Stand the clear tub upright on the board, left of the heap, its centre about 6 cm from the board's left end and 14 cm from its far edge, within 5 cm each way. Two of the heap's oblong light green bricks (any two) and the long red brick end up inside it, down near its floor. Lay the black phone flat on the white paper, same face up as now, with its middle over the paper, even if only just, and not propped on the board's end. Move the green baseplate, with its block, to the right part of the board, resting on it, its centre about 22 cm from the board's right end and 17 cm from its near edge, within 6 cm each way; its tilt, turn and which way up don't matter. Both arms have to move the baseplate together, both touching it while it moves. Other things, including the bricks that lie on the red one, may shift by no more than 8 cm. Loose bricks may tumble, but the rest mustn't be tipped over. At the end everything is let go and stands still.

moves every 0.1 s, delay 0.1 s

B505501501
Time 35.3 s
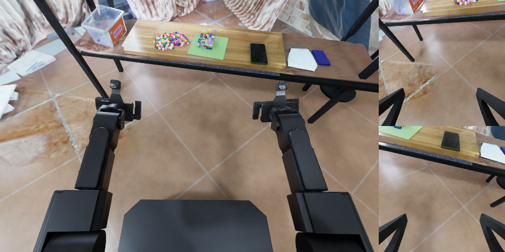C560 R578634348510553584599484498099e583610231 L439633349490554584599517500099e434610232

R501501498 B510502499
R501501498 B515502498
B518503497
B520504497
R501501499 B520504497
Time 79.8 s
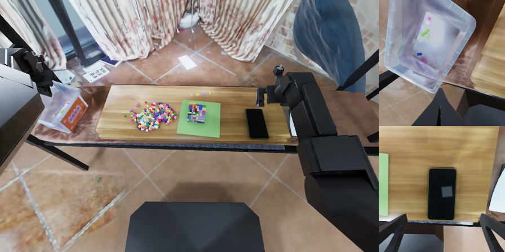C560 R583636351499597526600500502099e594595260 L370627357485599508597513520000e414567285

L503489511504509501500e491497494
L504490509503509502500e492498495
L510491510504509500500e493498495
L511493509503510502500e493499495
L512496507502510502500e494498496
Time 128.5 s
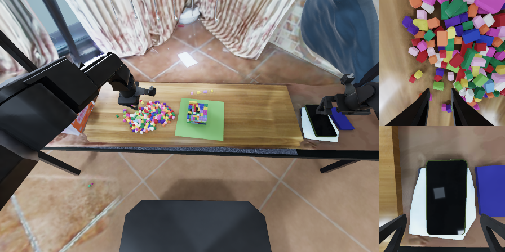C561 R641639344499597526600501498099e623570259 L444648357502600505496505400030e423560298

L498503508501501503500
L500506505
L500506504
L498503506
L497503505
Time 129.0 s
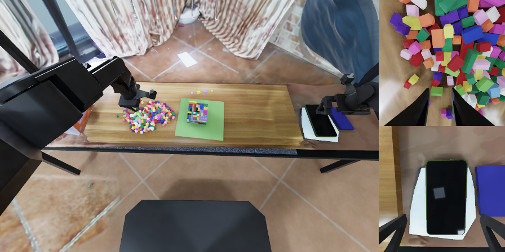C561 R641639344499597526600501498099e623570259 L444652358502600505496505400030e426559300

L498502505
L498501506
L499499506
L499500505
L499500505
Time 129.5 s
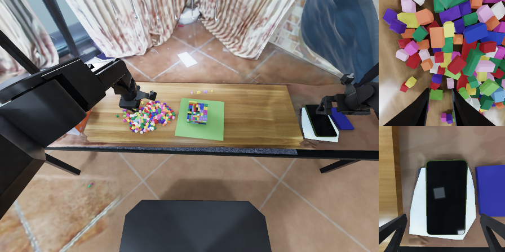C561 R641639344499597526600501498099e623570259 L444653358502600504496504400031e428559300

L499500505
L499500504
L498500504
L499499504
L499499505
L499500504
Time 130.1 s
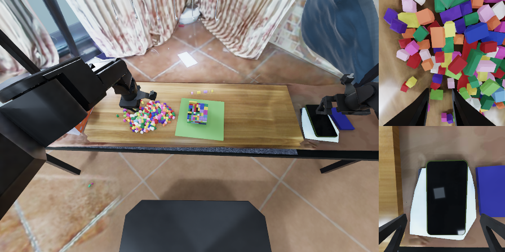C561 R641639344499597526600501498099e623570259 L444653358501600505496505400031e429559301

L499500502
L498500501
hold
L499499502501500500495
L499499503501500500495
L500500501500500500492
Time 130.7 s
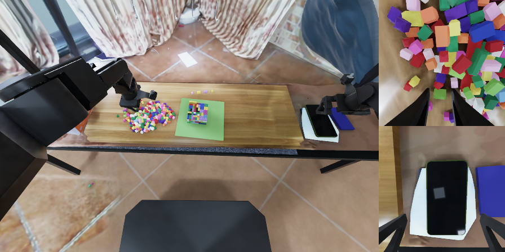C561 R641639344499597526600501498099e623570259 L444653359500600506495506400026e429559301

L500500501500500500492
L500499501500500500492
L500499501500500500492
L501496501500500500492
L501494502500500500494
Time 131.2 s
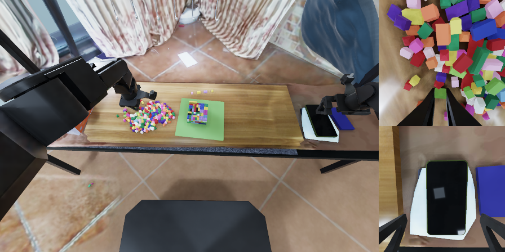C561 R641639344499597526600501498099e623570259 L443653359498600506496506400015e429559301

L502488503500500499495
L503483504501500498495
L503479506502500497506
L500478504
L500479503
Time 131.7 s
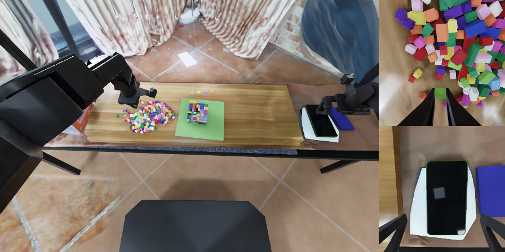C561 R641639344499597526600501498099e623570259 L443647359497600504495504400014e426558300

L503480504502500497500
L502487503
L502494501
hold
hold
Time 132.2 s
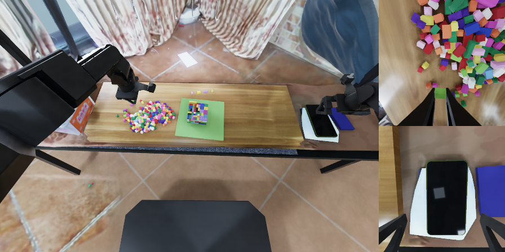C561 R641639344499597526600501498099e623570259 L444642360498600506495506400014e422558299

hold
L498499499
hold
hold
L502501500
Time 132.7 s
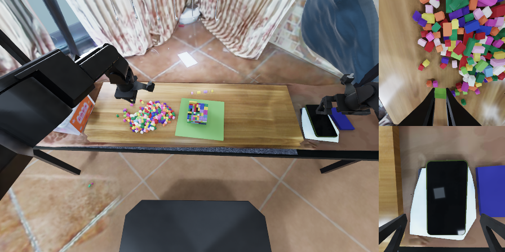C561 R641639344499597526600501498100e623570259 L443641360499600506496506400014e421558298

L502501500
L501502499
L501502499
L501502499
L500502499
L500502499
L494499497500494499500
L487497495501488497500
L475494491503481495500
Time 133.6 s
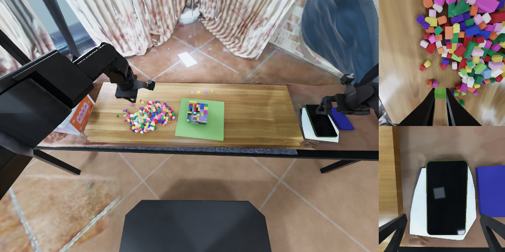C561 R641639344500597526600501498100e623570258 L443640360502600507503507400014e418560294

L466492488504476494500
L465491488505474493500
L468489490505474493500
L471487490506475493500
L471487490506475493500
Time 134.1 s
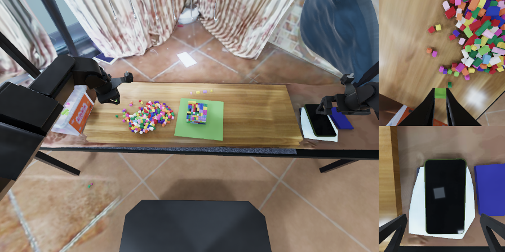C561 R641639344499597526600501498100e623570259 L427634354508598516551510415014e404570276

L469487489505475494500
L469487489505474494500
L471487489505474494500
L471487488505475494500
L471488490505475494500
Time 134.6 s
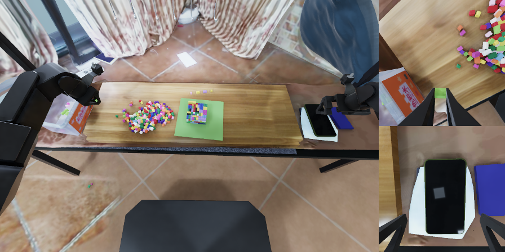C561 R641639344499597526600501498100e623570259 L411628349509595529587506450014e397577259

L470488491505475494500
L464490493505480495500
L457492494505484496500
L443499498504488498500
L435509500503492499500
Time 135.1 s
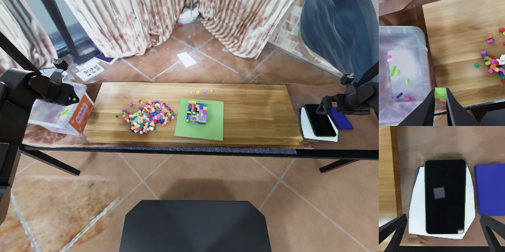C561 R641639344499597526600501498100e623570259 L393622348507591542598502480014e393578252

L441534499498494500500
L451547502495496501500
L471558498491497500500
L483560494490497499500
L497551494492498499500
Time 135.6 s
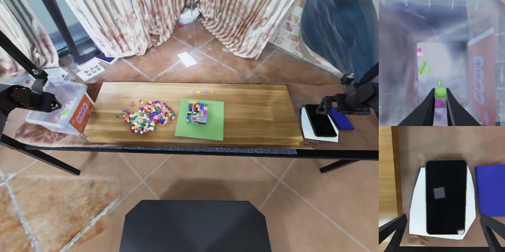C561 R641639344499597526600501498100e623570259 L371640349504591541599503484014e391569260

L504541495492498499500
L503523496495500500514
L502510497496499499511
L501504499499500500507
hold
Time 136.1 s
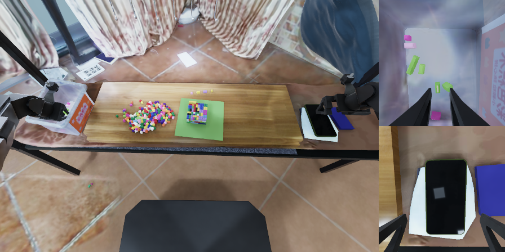C561 R641639344499597526600501498100e623570259 L372650348505593535599501485024e394566269

hold
hold
L501487501501500500500
L502473501502500500500
L509451505508502500500
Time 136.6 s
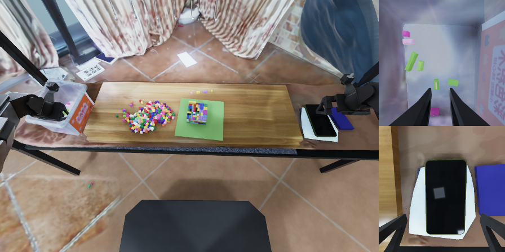C561 R641639344499597526600501498100e623570259 L373648347505594533599500486024e393567267

L512437505508501501500
L532440507508509502500
L550450508507515501500
L562476502502522501500
L569496499499527501500
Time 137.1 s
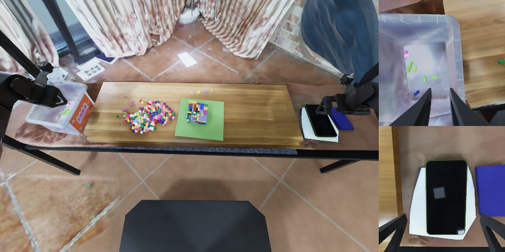C561 R641639344499597526600501498100e623570259 L386625348508592538597502475024e390573254

L564509499496529503495
L555510502495529505495
L544506507496528508492
L541507509497527508492
L543514506495527508492
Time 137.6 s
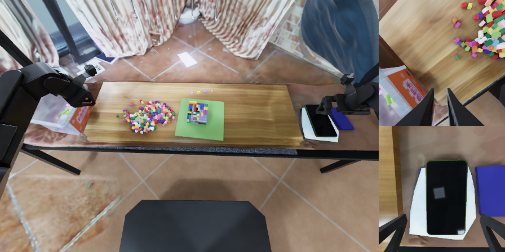C561 R641639344499597526600501498100e623570259 L413627348515596524571507430016e395573262

L545517504494527508494
L545514506494527507495
L543512506495527507495
L542513507495527508500
L543514505494527508500
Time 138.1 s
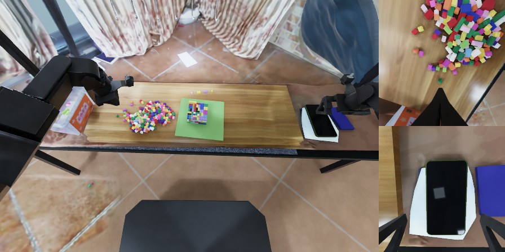C561 R641639344499597526600501498100e623570259 L436635350507599508521506402000e406569280

L539512505495524507500
L531511504496522506500
L518512502497513504500
L510513501498504503500
L503517499
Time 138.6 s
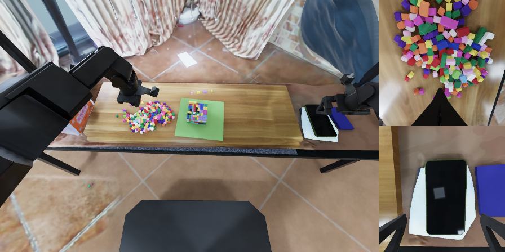C561 R641639344500597526600501498100e623570259 L450640352500600501490501401000e418564293

L501520498e508495508
L500512499e504494507
L498503500
L501499502
L501499502
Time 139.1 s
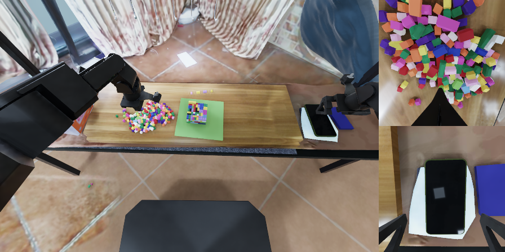C561 R641639344499597526600501498100e623570259 L449645351498600500489500401000e420562295

L502500501
hold
hold
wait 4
L500506501
L500510501
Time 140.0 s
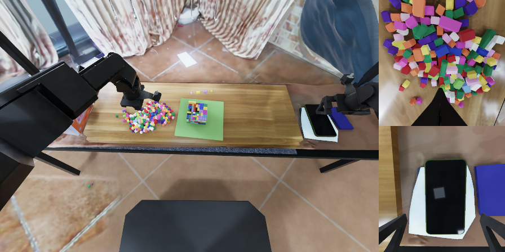C561 R641639344499597526600501498100e623570259 L450645352501600500490501400000e421562295

L498509500
L499508499
L498508500
L498508500
L498508500
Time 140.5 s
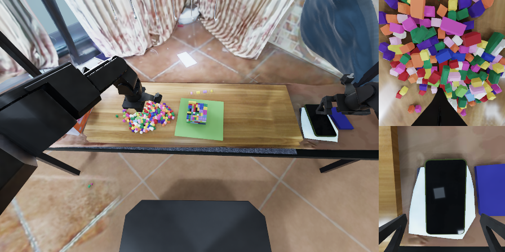C561 R641639344499597526600501498100e623570259 L450648352500600500490500400000e422562296

L498507500
L498506500
L498506500
L498504500
L498504499
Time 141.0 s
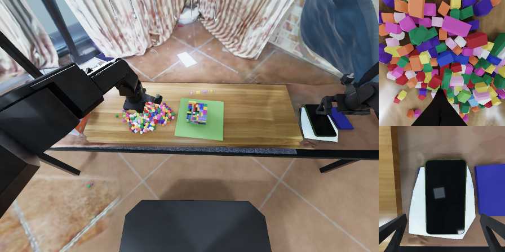C561 R641639344499597526600501498100e623570259 L450650352500600501490501400000e424562297

L498504498
L498504498
L499504498
L498504498
L498504498
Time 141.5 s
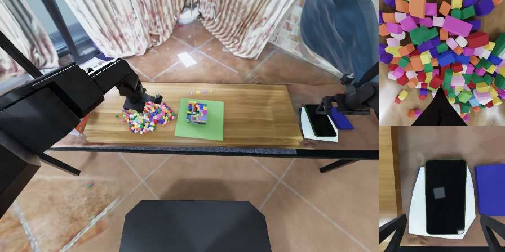C561 R641639344499597526600501498100e623570259 L450650352500600501490501401000e424562297

L498504497
L498503498
L499503498
L499503498
L499503498
L499503498
L499503498
L499503498
L499503498
L499503498
L499503498
L499502498
L498503495
L497503492
L500503493
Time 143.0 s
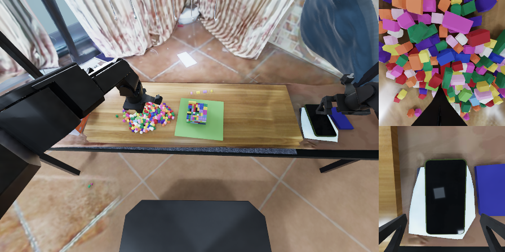C561 R641639344499597526600501498100e623570259 L449651352498600501489501401000e424562297

L500503496
L500503498
L500503498
L500503500
L499502503
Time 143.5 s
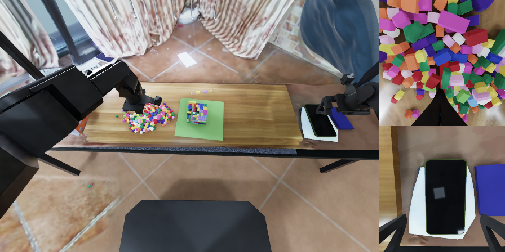C561 R641639344499597526600501498100e623570259 L449651351500600501490501401000e424562297

L499502507501500500500
L501502511503500500500
L500502514503500501500
L503500516503500500500
L500500500500500500500 B500500500
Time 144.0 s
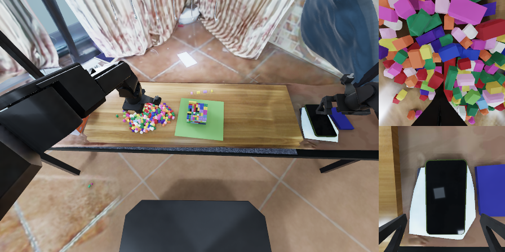C561 R641639344499597526600501498100e623570259 L448653354501600503489503401000e426562298

L500500500500500500500
L503501496
L503500496
L504501496e496503496
L503500498
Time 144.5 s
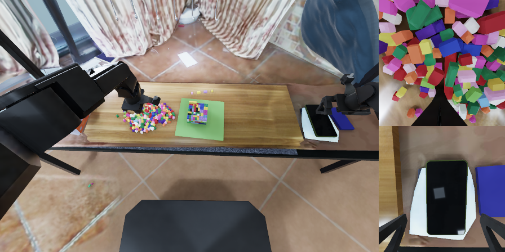C561 R641639344499597526600501498100e623570259 L447653354499600504489504401000e425562298

L503500498
L503500498
L503500498
L503496498498500498500
L502491499497500498500
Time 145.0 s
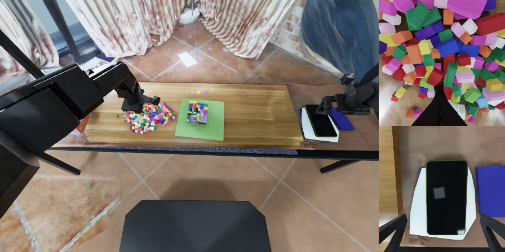C561 R641639344499597526600501498100e623570259 L448653352500600502489502401000e424562297

L501486502
L500481506
L503481507503499498500
L507486504502499498500
L508491504502500498500
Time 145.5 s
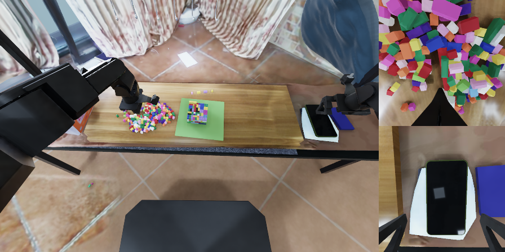C561 R641639344499597526600501498100e623570259 L447649350500600499490499401000e421562296

L507494506502500498500
L503496507
L502499507
L501501506
L500501507
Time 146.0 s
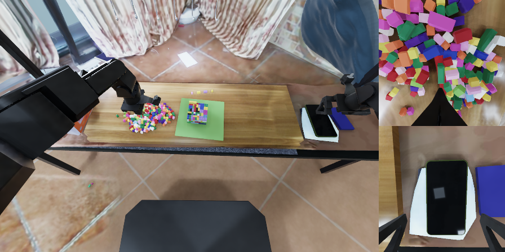C561 R641639344499597526600501498100e623570259 L450650349502600499489499401000e421563295

L500502506
L501501506
L503500507
L504499507
L503499507
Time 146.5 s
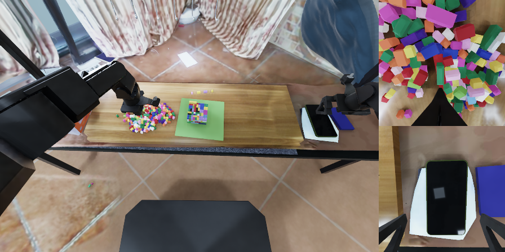C561 R641639344499597526600501498100e623570259 L449651349502600499490499401000e421563295

L503499507
L503499506
L503499506
L503498506
L503498506
L504499506
L504498506
L503498506
L504499506
L504498506
L503498506
L503494507
L503490507
L503485508
L503482509
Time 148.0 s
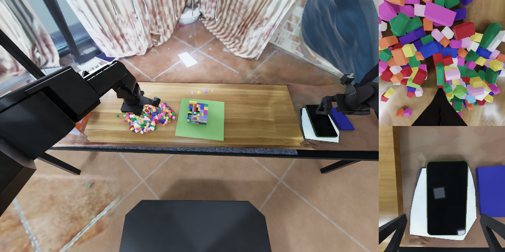C561 R641639344499597526600501498100e623570259 L448651349500600498489498401000e421563295

L503482511503500498500
L500484510503500498500
L501489510503499498500
L501493510503499499500
L502496509
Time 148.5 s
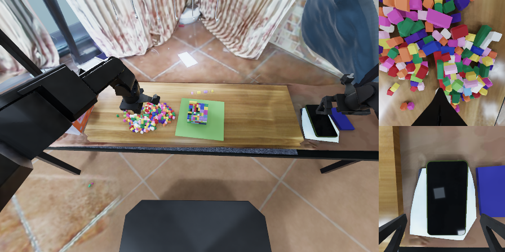C561 R641639344499597526600501498100e623570259 L449648349501600498489498401000e420563295

L501497508
L501496508e501493505
L500496508e501493505
L497494509
L496490513503499501500
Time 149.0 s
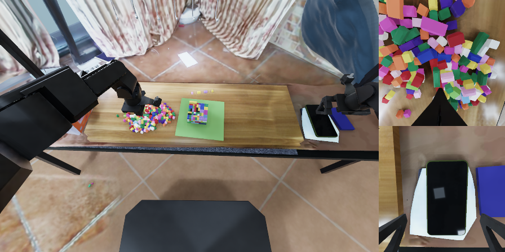C561 R641639344499597526600501498100e623570259 L450650347502600497489498401000e420562295

L497489514503499500500
L499491511
L498495507
L499499502
hold
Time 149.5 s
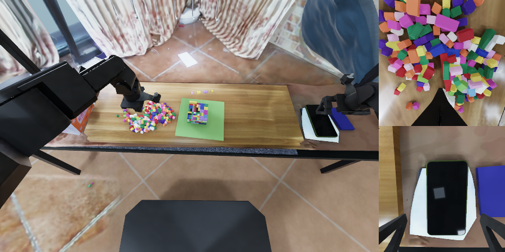C561 R641639344499597526600501498100e623570259 L450647351502600500489500401000e420562295

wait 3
L501503495500495502500
L503504491500489503500
L508511486500493499500
L509516486
L505512493
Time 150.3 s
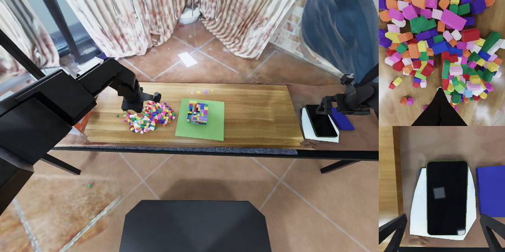C561 R641639344499597526600501498100e623570259 L449648349499600501500501400000e419565292

L503509497
L503510496
L503510496
L503509496
L506508496
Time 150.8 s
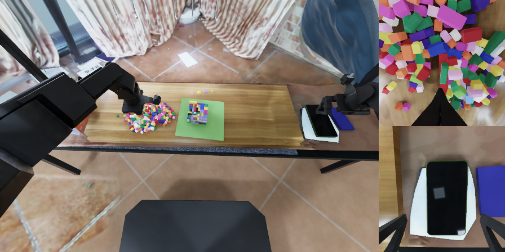C561 R641639344499597526600501498100e623570259 L448650349499600502500502400000e419566292

L507507497
L508505499
L508505501499503500500
L507504505499504500500
L507504506499504501500
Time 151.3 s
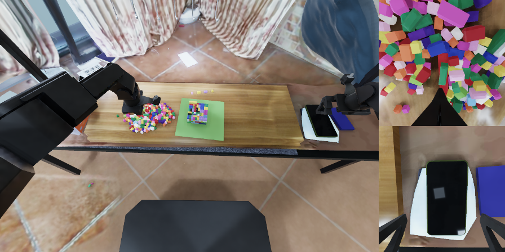C561 R641639344499597526600501498100e623570259 L449651350500600502498502400000e421565294

L506504506499503501500
L505504506499503501500
L505504506499504501500
L505504506499504501500
L504504506499503502500
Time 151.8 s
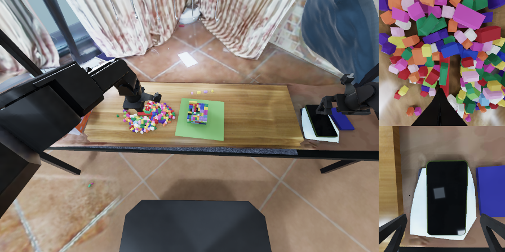C561 R641639344499597526600501498100e623570259 L449651354501600501494501400000e426561299

L504504506499503502500
L504504506499503501500
L504504502
L503504498
L505504493
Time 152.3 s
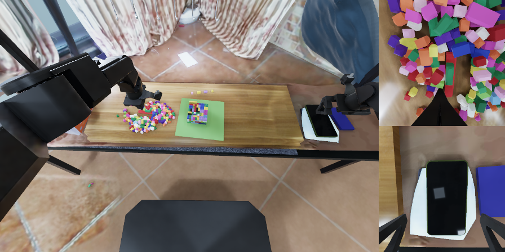C561 R641639344499597526600501498100e623570259 L449651357500600501491501400000e431558302

L505503491
L508505488
L507506486
L508506487
L509504491
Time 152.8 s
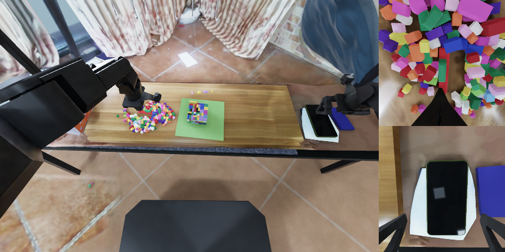C561 R641639344499597526600501498100e623570259 L448651355498600501492501400000e427559300

L508502492
L508499494
L507496495
L506493495
L506492496500501498522
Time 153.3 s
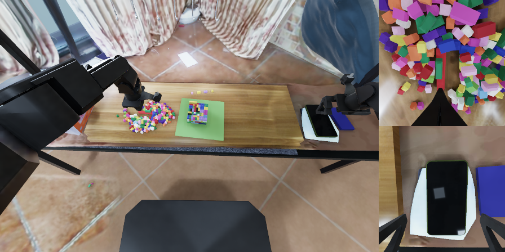C561 R641639344499597526600501498100e623570259 L449648354498600501492501400000e424560298

L506493496500501498522
L507499495499502498515
L508504495
L506507495
L505508495
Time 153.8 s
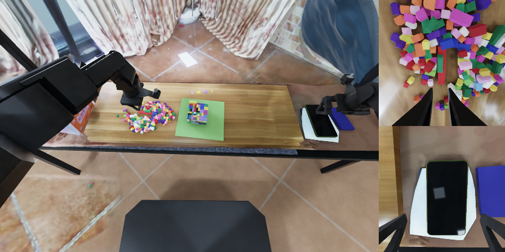C561 R641639344499597526600501498100e623570259 L449645354500600501492501400021e422560297

L504508495
L504507495
L504507495
L504507495
L504507495
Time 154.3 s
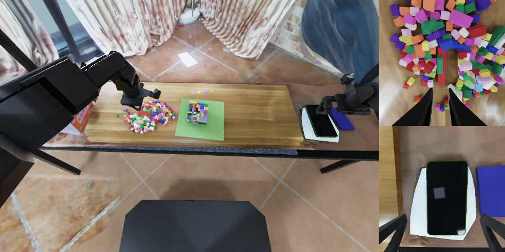C561 R641639344499597526600501498100e623570259 L449645354500600501491501400021e422560297

L505506495
L504505496
L504503498
hold
hold
